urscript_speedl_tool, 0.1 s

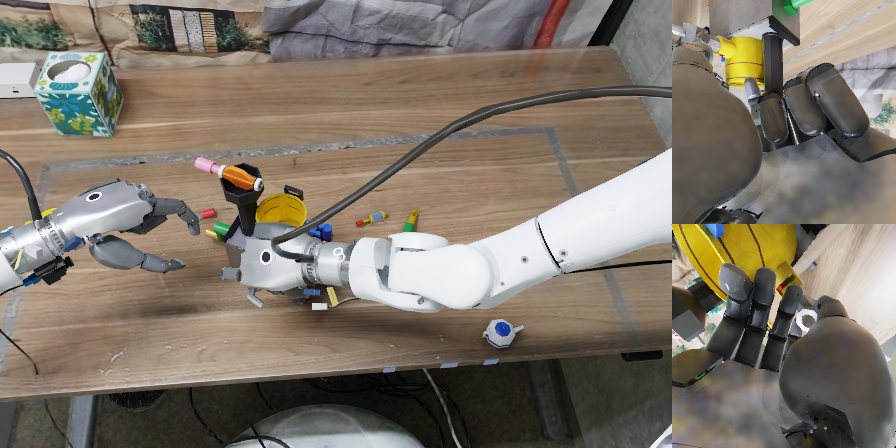R -116 745 387, -36 93 -4, -87 -33 36, 24, tips -73 146 234, -74 182 232, -92 134 186, -105 129 163, -107 127 139. L -216 683 407, 51 86 8, 36 -30 88, 39, tips -74 136 220, -73 188 221, -36 153 135, -15 153 131, 1 157 123. Camera 876, 0 84 55, 100 0 0

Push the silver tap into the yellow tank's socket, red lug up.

speedl(in_tool([0.000, 0.000, 0.000, -0.65, 0.00, -0.11]), a=5) # right
rq_move(255) # right
set_thumb([0.000, 0.000, 0.000]) # right
set_index([0.000, 0.000, 0.000]) # right
set_middle([0.000, 0.000, 0.000]) # right
set_ring([0.000, 0.000, 0.000]) # right
set_little([0.000, 0.000, 0.000]) # right
speedl(in_tool([0.000, 0.000, 0.000, 0.00, 0.00, 0.00]), a=5) # left
rq_move(145) # left
set_thumb([0.000, 0.000, 0.000]) # left
set_index([0.000, 0.000, 0.000]) # left
set_middle([0.000, 0.000, 0.000]) # left
set_ring([0.000, 0.000, 0.000]) # left
set_little([0.000, 0.000, 0.000]) # left
